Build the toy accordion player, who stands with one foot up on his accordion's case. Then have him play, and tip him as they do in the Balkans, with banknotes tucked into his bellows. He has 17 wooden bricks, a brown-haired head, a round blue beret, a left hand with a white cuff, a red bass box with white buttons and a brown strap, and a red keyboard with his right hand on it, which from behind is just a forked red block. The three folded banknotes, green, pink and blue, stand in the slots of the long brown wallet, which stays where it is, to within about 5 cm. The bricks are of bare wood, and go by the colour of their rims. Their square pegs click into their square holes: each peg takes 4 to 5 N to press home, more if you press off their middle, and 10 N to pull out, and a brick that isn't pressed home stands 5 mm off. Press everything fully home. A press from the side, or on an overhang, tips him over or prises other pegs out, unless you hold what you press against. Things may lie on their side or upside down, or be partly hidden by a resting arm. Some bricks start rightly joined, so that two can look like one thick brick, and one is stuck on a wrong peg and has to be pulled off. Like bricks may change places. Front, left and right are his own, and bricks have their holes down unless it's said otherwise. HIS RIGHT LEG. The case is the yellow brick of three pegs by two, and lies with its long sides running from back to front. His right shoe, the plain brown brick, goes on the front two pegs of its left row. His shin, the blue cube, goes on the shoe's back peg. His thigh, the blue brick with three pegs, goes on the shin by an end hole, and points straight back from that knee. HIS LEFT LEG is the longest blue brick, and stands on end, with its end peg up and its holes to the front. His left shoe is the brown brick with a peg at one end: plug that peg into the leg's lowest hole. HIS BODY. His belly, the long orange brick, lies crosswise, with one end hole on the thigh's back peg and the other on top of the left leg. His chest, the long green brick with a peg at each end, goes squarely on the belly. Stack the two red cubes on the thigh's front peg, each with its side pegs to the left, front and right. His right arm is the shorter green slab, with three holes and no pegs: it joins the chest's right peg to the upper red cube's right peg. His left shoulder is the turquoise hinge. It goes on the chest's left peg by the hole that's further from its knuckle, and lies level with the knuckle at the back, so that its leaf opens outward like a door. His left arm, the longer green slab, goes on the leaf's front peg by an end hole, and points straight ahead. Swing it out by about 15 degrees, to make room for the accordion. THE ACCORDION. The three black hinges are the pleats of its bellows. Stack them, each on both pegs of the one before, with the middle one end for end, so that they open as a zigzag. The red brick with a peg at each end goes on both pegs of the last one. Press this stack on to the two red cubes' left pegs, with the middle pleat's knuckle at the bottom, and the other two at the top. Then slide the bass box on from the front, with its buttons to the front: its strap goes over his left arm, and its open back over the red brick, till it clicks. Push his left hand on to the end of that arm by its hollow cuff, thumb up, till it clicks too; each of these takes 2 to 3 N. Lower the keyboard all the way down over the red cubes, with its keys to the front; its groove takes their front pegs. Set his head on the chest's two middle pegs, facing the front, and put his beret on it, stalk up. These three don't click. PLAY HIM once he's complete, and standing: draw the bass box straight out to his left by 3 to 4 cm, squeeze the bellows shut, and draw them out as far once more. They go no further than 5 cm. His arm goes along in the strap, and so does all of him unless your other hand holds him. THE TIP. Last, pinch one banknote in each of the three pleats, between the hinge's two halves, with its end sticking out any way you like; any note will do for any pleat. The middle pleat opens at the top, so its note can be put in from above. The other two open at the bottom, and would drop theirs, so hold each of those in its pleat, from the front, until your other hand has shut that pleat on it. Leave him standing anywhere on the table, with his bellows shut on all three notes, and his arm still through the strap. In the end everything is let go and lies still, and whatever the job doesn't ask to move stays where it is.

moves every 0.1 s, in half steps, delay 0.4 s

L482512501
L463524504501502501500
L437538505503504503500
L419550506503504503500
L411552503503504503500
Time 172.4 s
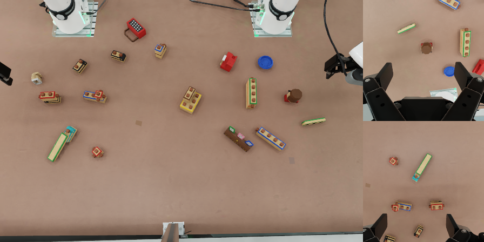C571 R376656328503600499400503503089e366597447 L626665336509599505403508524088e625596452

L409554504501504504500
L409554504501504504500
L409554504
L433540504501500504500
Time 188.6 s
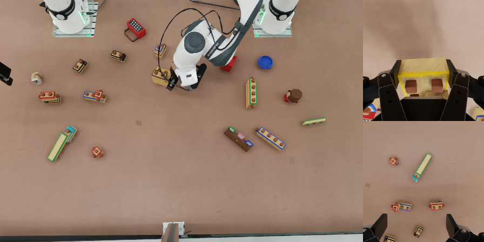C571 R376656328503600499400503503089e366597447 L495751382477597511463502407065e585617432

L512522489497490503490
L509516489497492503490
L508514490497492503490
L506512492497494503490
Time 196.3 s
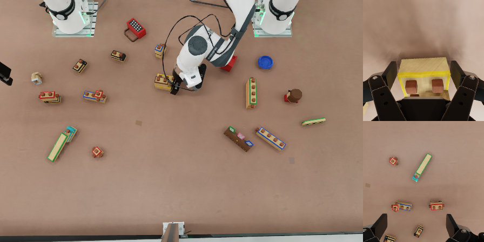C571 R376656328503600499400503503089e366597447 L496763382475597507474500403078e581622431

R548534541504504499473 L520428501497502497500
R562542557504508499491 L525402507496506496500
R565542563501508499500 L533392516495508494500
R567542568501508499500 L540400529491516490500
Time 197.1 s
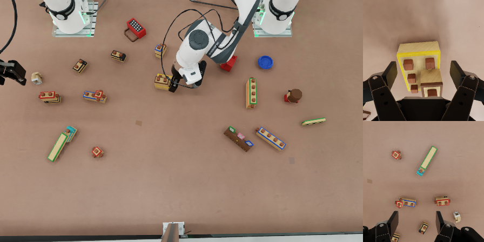C571 R385663334502600503400502505061e367597450 L495751381474596505471497404078e585616435

R552534558502510496500 L530466543482518484500
R561540564502510496500 L529468544478520482500
R548530553500508497500 L527472535484514485500
R551532556500508497500 L525472537482514486500
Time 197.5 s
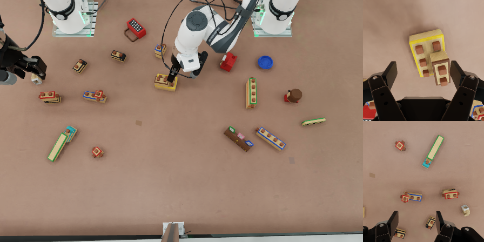C571 R394669342501600505400501508061e368596455 L496743387478597501458491410078e588610441

R554532559502510496500 L526474538481518485500
R561538564502510496500 L526474541478520485500
R547528552499508496500 L525476534482512489500
R548530553500508497500 L524476535482514489482
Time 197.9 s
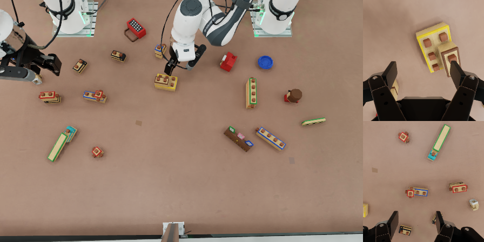C571 R401674349502600507401501510061e368595458 L495741392482598495448486416078e589608446

R552532558502510496500 L525478534479516489482
R561538564502510496500 L524478535475520487482
R547530552500508497500 L523480528481512491500
R547532555500508497500 L520480531481514491500
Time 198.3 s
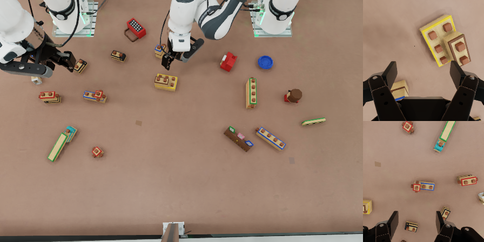C571 R409680355502600509401501513061e369595461 L495739397486598489438482424078e589607449

R550532558502510496500 L520480531481516491500
R558536564502510496500 L520480534476520489500
R543526550500508497500 L521480527481512491500
R547528552500508497500 L521480529479514492500
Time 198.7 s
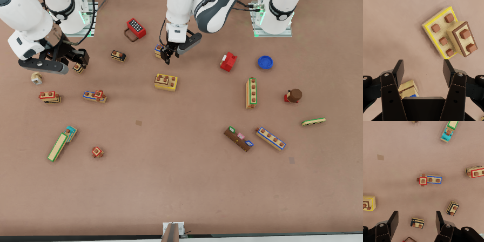C571 R417685362503599511401501515061e369595463 L495739402489598482429479433060e589606452

R550530555502510496500 L524480530478516490500
R558536561502512496500 L524480532475520490500
R543528550500510497500 L524480524481512491500
R546530553500508497500 L523478525479512492500
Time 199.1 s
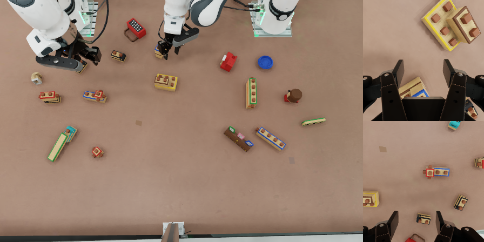C571 R424691369503599513402501518061e370595464 L493739407489596476421477444060e589605455

R550532555502510496500 L523478522478516490500
R558536561503510497500 L521478527474518489500
R543528547501508499500 L523478520479512492500
R547530549501508499500 L522478521478512493500
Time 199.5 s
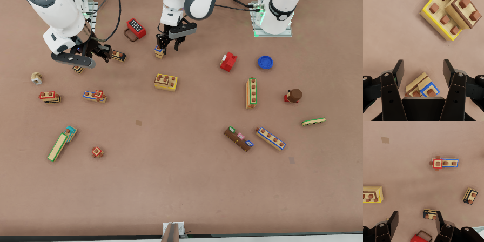C571 R432696376504599514402501521061e371595465 L493739413490595469414476455060e588605457

R553534549503510497500 L522476521475516493500
R561542555504512496500 L520476525472520490500
R547534543503510497500 L520476517478512493500
R552538545503508497500 L517476519478514493500
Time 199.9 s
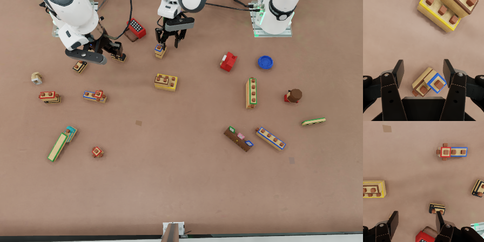C571 R439701383504599516403501523061e372595466 L492739418490592463409477467060e588605459

R556540547504510496500 L516476518476516495500
R565546554506510497500 L516478523472520493500
R552538542506508497500 L518478516478512496500
R553540544506508497500 L514478522478514496500
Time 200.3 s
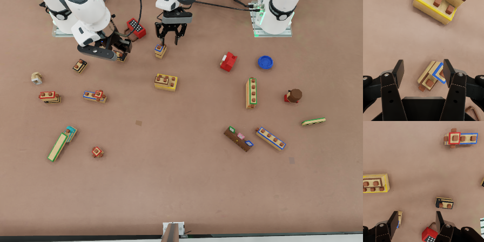C571 R446706390505598517403501526061e373595466 L491739423489590457404479479060e587605462

R557542545506510497500 L512480522475518496500
R564548553506510497500 L510482523472520496500
R550538544506508497500 L512482516476514497500
R552540545506508497500 L509484519476514497500
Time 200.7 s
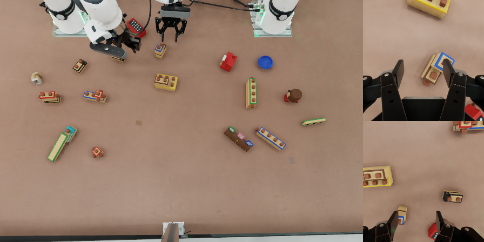C571 R454711396506598518404500528061e375595464 L491739427488586451402481492060e587605464

R553542547506510497500 L506488519476518497500
R561550553506510497500 L503492521472522496500
R549540545506508497500 L505492514477514499500
R550546546506508497500 L501500516477516499500
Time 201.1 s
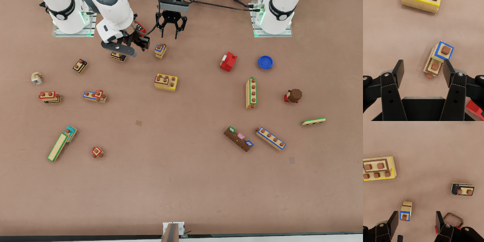C571 R461717403507598520405500531061e378596460 L491739432485582445401485505060e587605466

R550550546506510497500 L496506514476518497500
R556556549506510497500 L494510514473522497500
R553564552506510497500 L488526511470524497500
R546564548506508497500 L483534508470524497500
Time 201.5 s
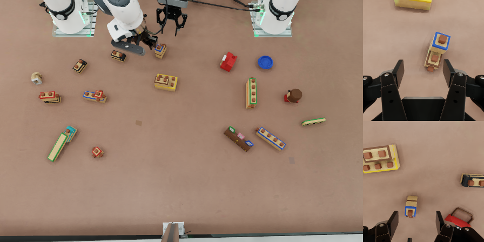C571 R468723409507597522406500533061e381597456 L491740437481579441402490517060e586605468

R536558537504506499500 L479536500473522497500
R524550527 L474532486479514500500
R516542518 L472522475483508505500
R511534512 L470512467488504508500
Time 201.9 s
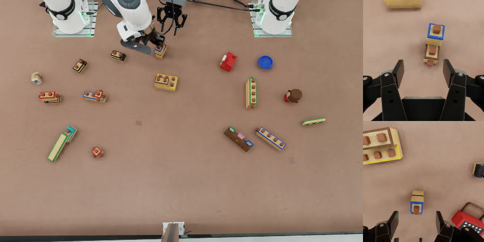C571 R475731416509597524407500536061e384599451 L490744440477573436405497531060e582607470

R507528510 L472506466490500509500
R504522507 L476498468491500508500
R501520507 L477496469492500510500
R500520506 L479496468492500510500
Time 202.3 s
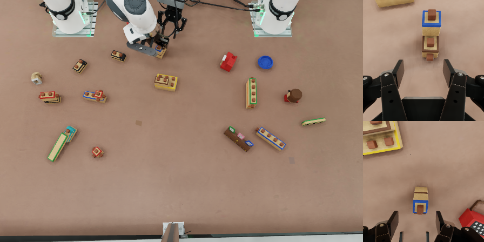C571 R479737419510596526407500537061e388601447 L489751441475571434408502538060e577611471

R498522504 L480498469492500510500
R498524504 L482500468495498510500
R498522504 L482500471495498510500
R498516504 L481496476495500510500
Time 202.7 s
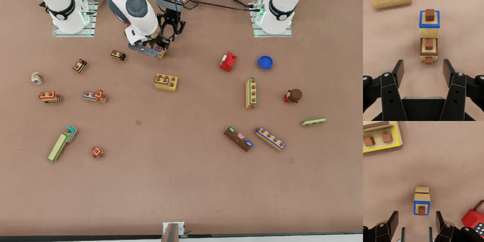C571 R479740420511596526407500537061e389602445 L488753438474570433408503539060e575613470

R497512503 L483494481495500510500
R496508501 L484492482495500510500
R497506500 L485490484495500510500
R497506500 L485490484495500510500
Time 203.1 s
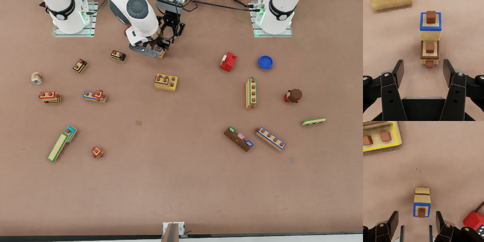C571 R480742420511596526407500537061e390602444 L487754436475570433408503538060e574614470

R497506503 L485490484495500510500
R497506503 L485490484495500510500
R496506501 L485490484495500510500
R497504500 L485490484495500510500
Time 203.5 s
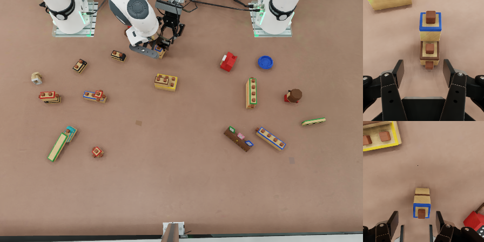C571 R480742420510596526407500538061e390603443 L487754436475569433408503538060e573614470

R497504500 L488490487497500508500
R497504500 L492494491
R497504500 L496496498
R497504500
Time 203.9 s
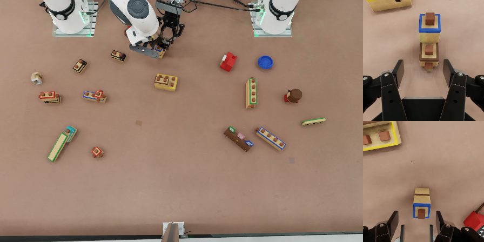C571 R480742421510596526407500538061e390603443 L486754435473568432408502538060e573614470

R497504500
hold
hold
hold
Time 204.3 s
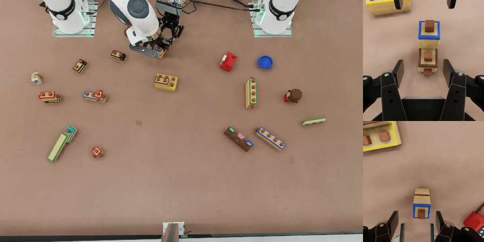C571 R479742420510596525407500538061e390603444 L486753434472567432408500538060e573614469

hold
hold
hold
hold
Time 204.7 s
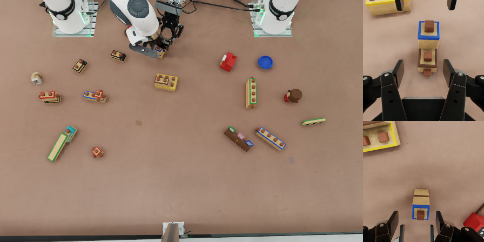C571 R479743420510596525407500538061e390603444 L485753434472567432408500538060e573614470

hold
hold
hold
hold
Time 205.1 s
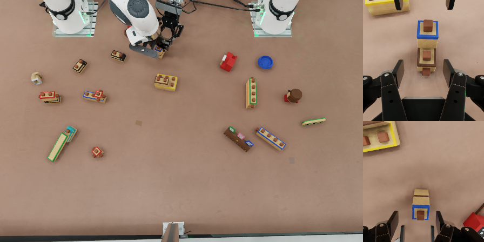C571 R479743420510596525407500538061e390603444 L485753435471567432408500538060e573614470

R498512507500504500500 L492514491500504500500
R498524513500506500500 L484526482500508500500
R496526514 L485528484501506499500
R498530515 L484534479
R499530514500504500500 L484532479
R501528510 L484528479
R501526507 L487526480
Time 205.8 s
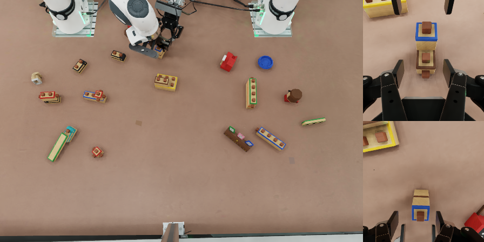C571 R479745421510597524408500540061e391603443 L484754433469566432409500541060e572615470

R500524506 L488522481
R500522503 L490520482
R500518500 L491514487
R500518500 L495510491
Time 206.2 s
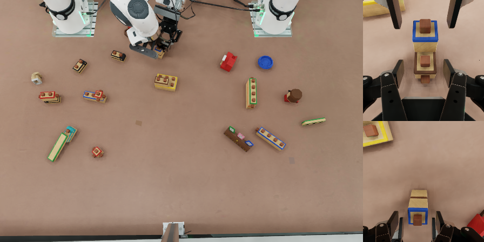C571 R479749424511596524409500541061e392604441 L482758430469566432409501541060e569618469

R500518500 L496508496
R500516500 L497506497
R500510500 L497504497
R499506499 L499504496
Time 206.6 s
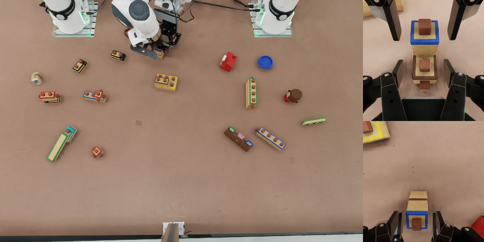C571 R479752424511596524409500541061e393605440 L482760429470566432409501541060e568620468

L499504496
L499504496
L499506496
L499506496
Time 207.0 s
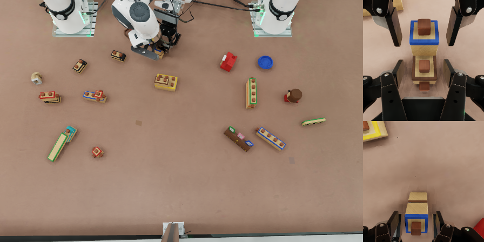C571 R480753425511596524409500541061e394606439 L481760429469566432409501541060e567620468

L499504496
L499504499
L497504500
L499504501
L499504501
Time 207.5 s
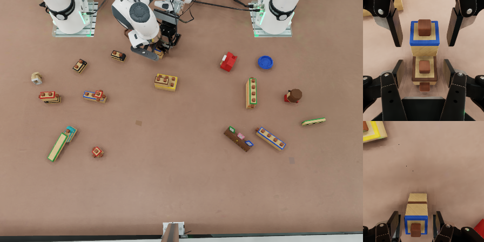C571 R479754424511597524409500541061e394606439 L481760428469567432409501541060e567620468

L499504501
L499504501
L499504501
L500504500
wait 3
R500500500500500500460 L499500501500502500460
R500500500500500500460 L499500501500502500460
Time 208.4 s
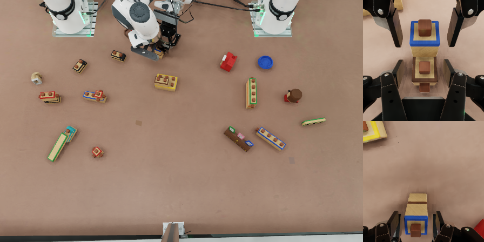C571 R479754424511597524409500541061e394606439 L481761428470567432409500541060e567620467

R500500500500500500460 L499500501500500500460
R500500500500500500460 L500500500500500500460
R499500501500500500469 L501500499500500500468
R500500503500500500469 L500500500500500500468
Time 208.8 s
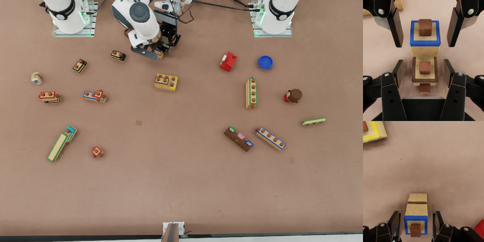C571 R479754424511597524409500541041e394606439 L481761428469567433409500542044e567620467

R500500503500500500469 L500500500500500500468
hold
hold
hold
